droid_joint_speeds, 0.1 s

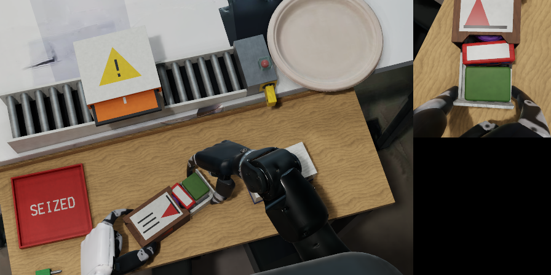R joints -34 5 10 14 -71 8 61, 406 37 -36, -31 35 -88, 86 50 -10, 58, tips -17 74 179, -18 148 188, -23 86 125, -40 84 125, -57 84 117. L joints 5 -4 11 -18 49 7 -36, 350 151 -21, 38 -81 -45, 91 42 1, 63, tips 21 83 170, 21 164 175, 26 105 118, 46 107 114, 62 108 107. Camera 123 74 1121, 31 -5 -95, -17 -99 0

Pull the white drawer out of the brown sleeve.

[-0.05, -0.10, -0.06, 0.07, 0.10, -0.09, 0.00, 0.85, 0.000, 0.000, 0.000, 0.000, 0.000, 0.000, 0.000, 0.000, 0.000, 0.000, 0.000, 0.000, 0.000, 0.000, 0.000, 0.04, 0.08, 0.07, -0.01, -0.10, -0.05, 0.00, 0.81, 0.000, 0.000, 0.000, 0.000, 0.000, 0.000, 0.000, 0.000, 0.000, 0.000, 0.000, 0.000, 0.000, 0.000, 0.000]
